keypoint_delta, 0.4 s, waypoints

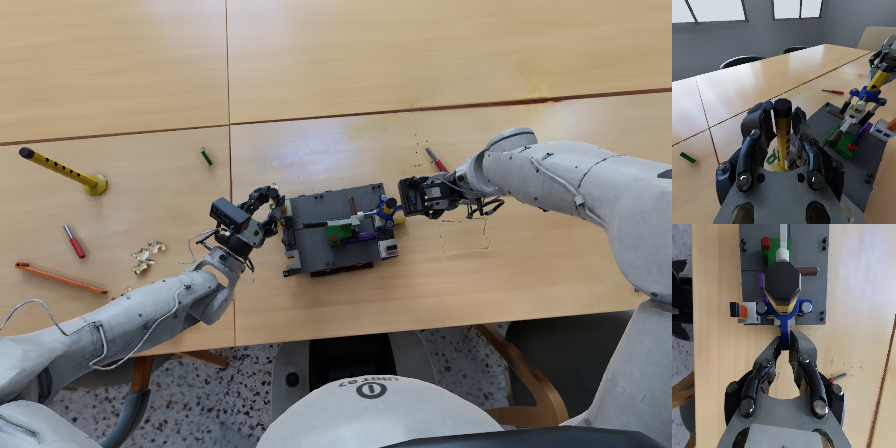R 160 748 198, -60 80 -10, -17 0 99, 10. L -129 706 208, 55 3 84, 84 0 -55, 23. Camera 909, 0 98 21, 100 0 0

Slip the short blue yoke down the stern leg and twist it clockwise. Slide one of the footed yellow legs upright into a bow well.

R502499495496500517501500497 L502500500482498511521498486
